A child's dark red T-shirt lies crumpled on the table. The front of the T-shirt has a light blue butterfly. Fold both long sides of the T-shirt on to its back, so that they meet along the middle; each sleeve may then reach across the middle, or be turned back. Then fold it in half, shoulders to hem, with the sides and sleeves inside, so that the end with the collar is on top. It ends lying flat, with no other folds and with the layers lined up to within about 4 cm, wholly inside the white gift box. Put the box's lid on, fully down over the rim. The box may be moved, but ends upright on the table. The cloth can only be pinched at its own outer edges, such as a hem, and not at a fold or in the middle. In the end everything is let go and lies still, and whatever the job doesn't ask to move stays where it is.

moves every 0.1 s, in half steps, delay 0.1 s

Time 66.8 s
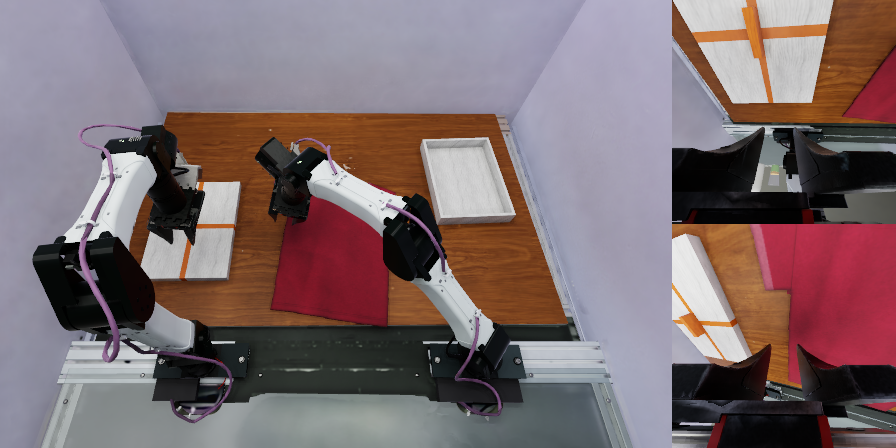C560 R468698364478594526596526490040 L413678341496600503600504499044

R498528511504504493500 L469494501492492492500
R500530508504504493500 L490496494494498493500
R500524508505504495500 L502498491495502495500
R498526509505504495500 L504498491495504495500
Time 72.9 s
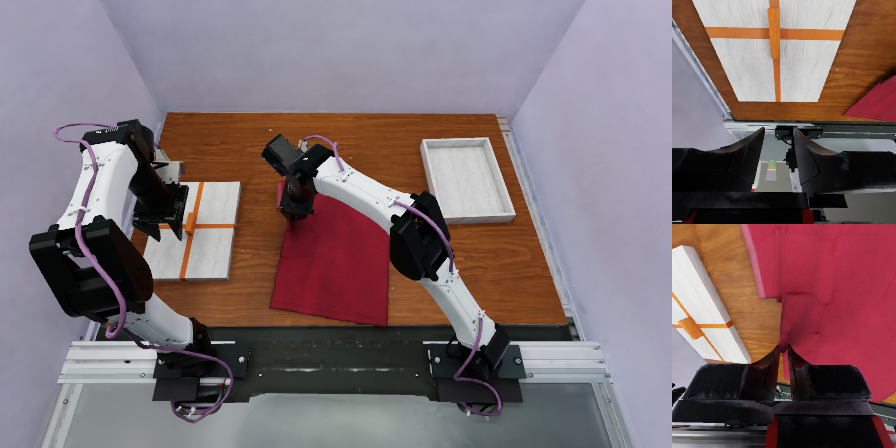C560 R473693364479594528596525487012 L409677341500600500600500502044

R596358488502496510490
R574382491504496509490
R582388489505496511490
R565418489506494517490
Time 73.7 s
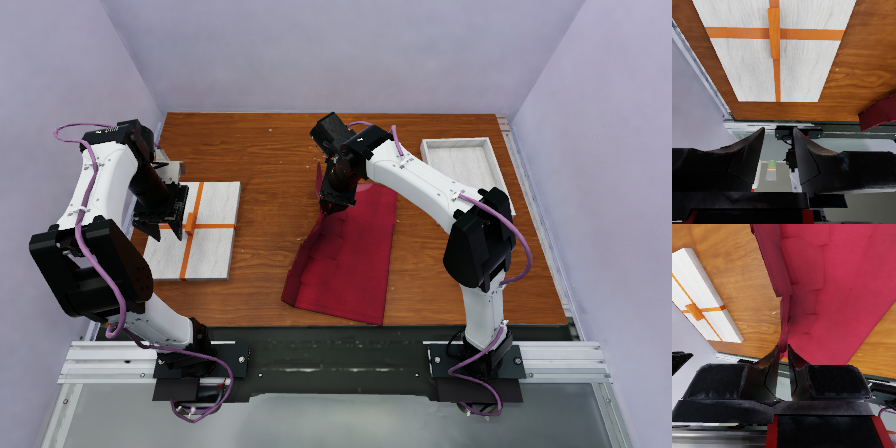C560 R496679360475594524594529484012 L409677341500600500600500502044

R516476515518494543490
R510490518521494545490
R505498521523494546490
R495508524524494550490
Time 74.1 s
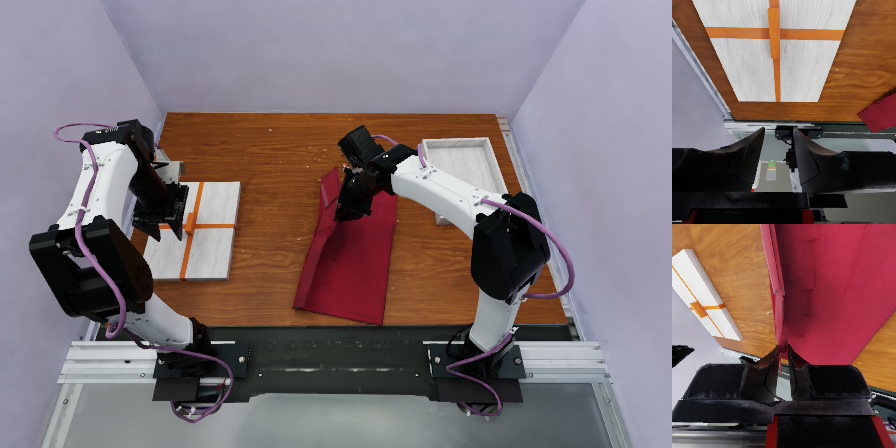C560 R503687358463590524589542482012 L409677341500600500600500502044

R487508525525494554490
R477482532525494548490
R473474535527494547490
R469464536527494547490
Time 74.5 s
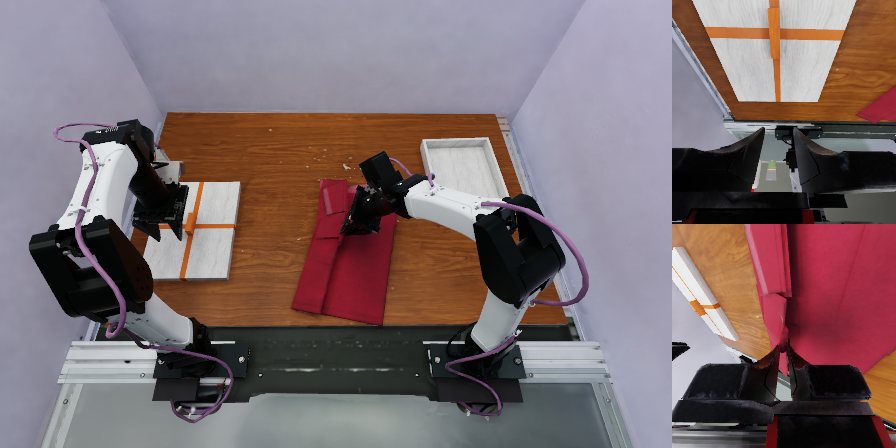C560 R506697357452584525583553482012 L409677341500600500600500502044

R474474531524496544490
R480468527521498536490
R478462530520498532490
R478464530519496530490
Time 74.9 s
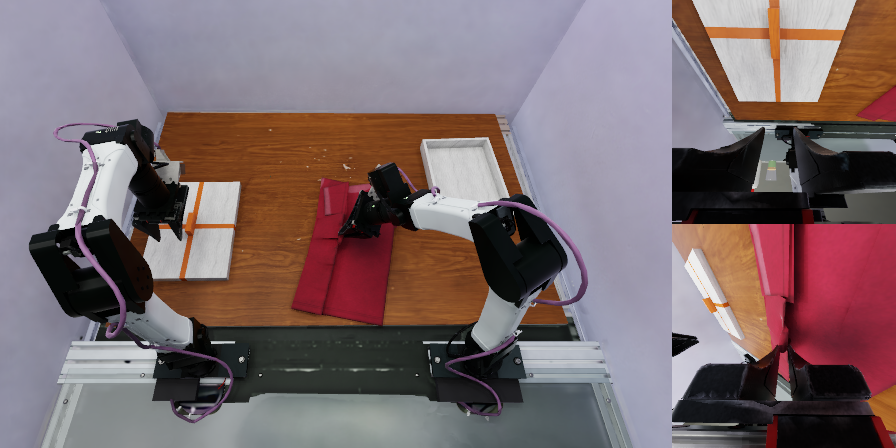C560 R505701358442576528575564485012 L409677341500600500600500502044

R484472526516496527490
R488480521514498524490
R488486519511498522490
R490486517511498522490
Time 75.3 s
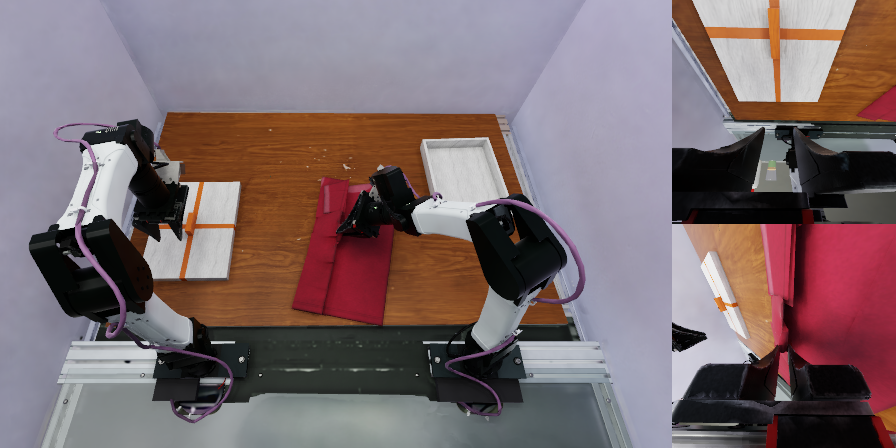C560 R504702359435570531570571487012 L409677341500600500600500502044

R490486519511498522490
R490480521511498520490
R488474521512496516490
R488468521511496514490
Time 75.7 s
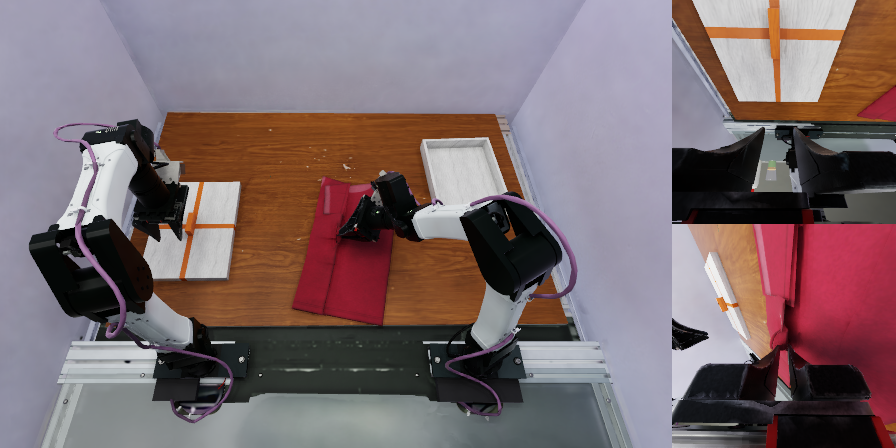C560 R504704359432567532566574487012 L409677341500600500600500502044

R490466519511496512490
R491468516509496510490
R493470516509498510490
R493472514508498508490
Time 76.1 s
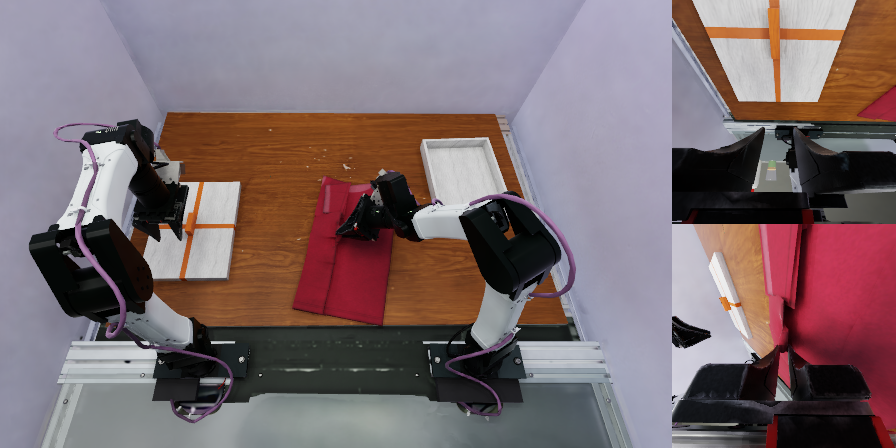C560 R503703359431565532565575488012 L409677341500600500600500502044

R493476512508498506490
R494480510505498505490
R496484507
R496486507
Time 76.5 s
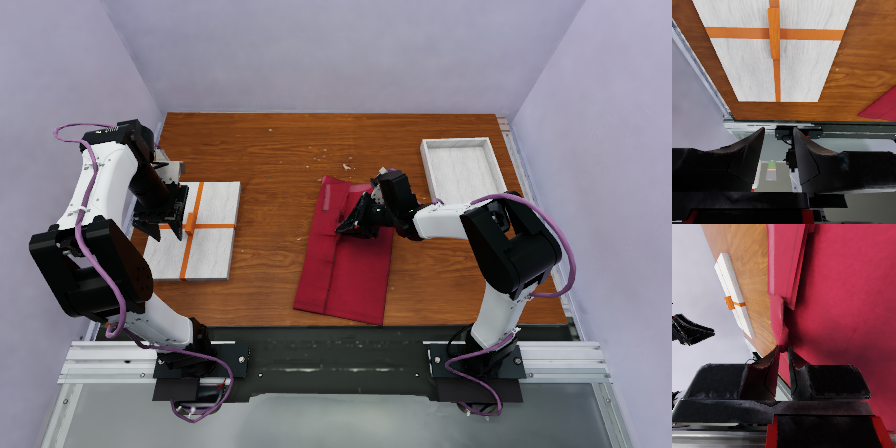C560 R503702360429563532563577490012 L409677341500600500600500502044

R496486507
R496488507
R497490505
R499492502
